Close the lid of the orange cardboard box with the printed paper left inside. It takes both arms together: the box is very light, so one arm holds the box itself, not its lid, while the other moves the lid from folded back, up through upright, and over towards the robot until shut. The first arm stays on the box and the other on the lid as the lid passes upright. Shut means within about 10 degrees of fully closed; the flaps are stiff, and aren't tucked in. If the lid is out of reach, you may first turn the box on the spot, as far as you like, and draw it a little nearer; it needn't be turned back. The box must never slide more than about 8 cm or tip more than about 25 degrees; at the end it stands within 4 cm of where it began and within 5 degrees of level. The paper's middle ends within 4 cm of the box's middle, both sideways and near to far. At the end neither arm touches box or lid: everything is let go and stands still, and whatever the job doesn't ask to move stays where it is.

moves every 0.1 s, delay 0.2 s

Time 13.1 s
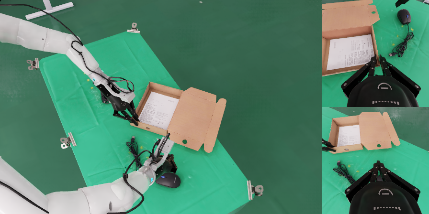C555 R520767375537571560586499449000e440664291 L479774421554577467447500415011e377667449

R507525511502508500500 L490502514501503501490
R506522517501506501500 L493501509500501501493
R508512524 L497501505500500501494
R513498523 L499502502500500500494
R510492520 L500502501
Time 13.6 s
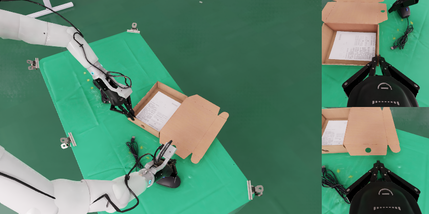C555 R523779379542571556581499441000e438670302 L476774426552578466444500417007e378665452

R506483511502497499500
R505475504502493498500 L498501498
R503466502502492498500 L498501498
R501461502502492498500 L498502498
R498464501502492497500 L497503499
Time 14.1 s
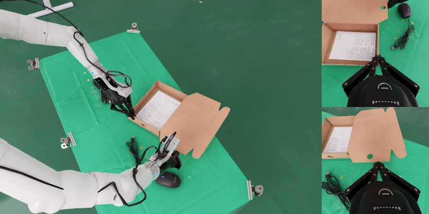C555 R525770385538569562584502446000e442668304 L477774426552578466445501417007e378664452

R494469501502493498500 L498502498e502496502
R488470505502493498500 L498502498e502496503
R486469508502491498500
R482473510501491498500 L498501500
R481475513502492499500 L498501500
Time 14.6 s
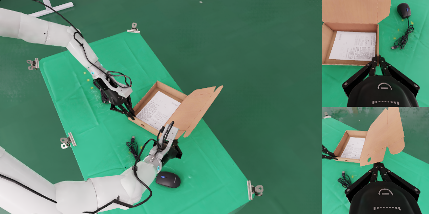C555 R520753390530565570591501460000e444662294 L476774426552578466445500417007e378664452

R478477516502492498500 L499502500
R486487508501495499500 L499502499
R483492510501494499500
R476492515502493500500
R473489519502492500500
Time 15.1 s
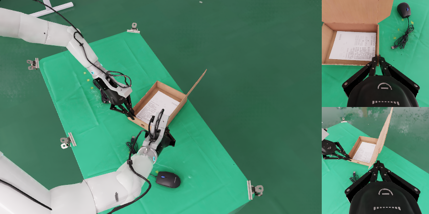C555 R511743396523562575596500471000e444660290 L476774426552578466445501417007e378663453

R473495520500493500500
R472499522499494500500
R480499518499495499500
R480503518498495500500
R477507521497495500500
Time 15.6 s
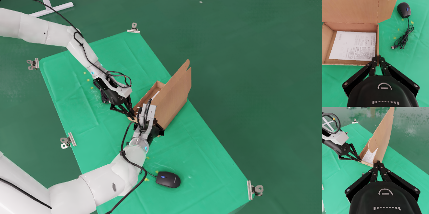C555 R498740406514561578598501482000e445660291 L476774426552578466444501417007e378663453

R483504517498496499500
R486505515499496499500 L499501499500500501522
R486510515498496500500 L499501499500500501522
R481515518498495500500 L492489505500500500540
R481516518498495500500 L485477512500500500527
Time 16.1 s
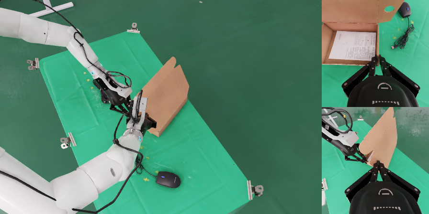C555 R489744414509564576599500488000e446661295 L476775426551579466444500417022e377663454

R487512512498497500500 L485483519502500500517
R490512511498498500500 L482486527502499500540
R492514510498498500500 L480481523501499499540
R489517511498497500500 L475480528501499500540
R492511508 L482488523501499500530e482486520
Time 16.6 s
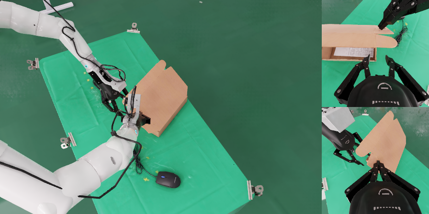C555 R483751420504567574600500494000e446663302 L469765429552578465444500417077e367659464

R493512507 L482488523501499500518
R494516506498499500500 L479483523500500500509
R492518507498499501500 L475481529
R494511506 L482489521
R495512506499499500500 L482489520
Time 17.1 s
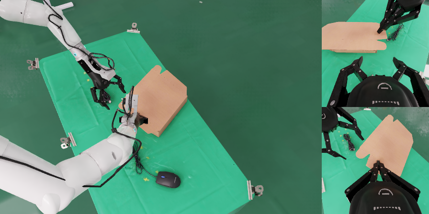C555 R479759423502569572600500497000e446666308 L457757438551578465443500418106e356653473

R495517506498498500500 L478486520
R496514505 L481489519
R496509505 L485493516
R498509504499500500500 L486492512
R498506502 L489494511
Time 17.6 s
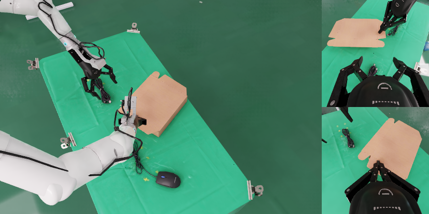C555 R478765425501571571600500499000e445667313 L449753446551578465444500417106e347649477

R500500502 L492497508
R502487498500499500540 L496498503
R501477495500498500540 L498499501
R503473486500498499540
R504477481500499498540
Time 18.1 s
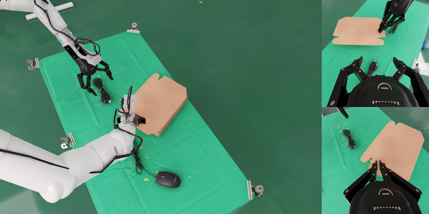C555 R476761426499571571600502500028e446666313 L446751449551579466444500417106e344647479

R503483479499499499540
R501491484499499499540
R501493486499499499539
R501494488499500500526
R500496487499500500513
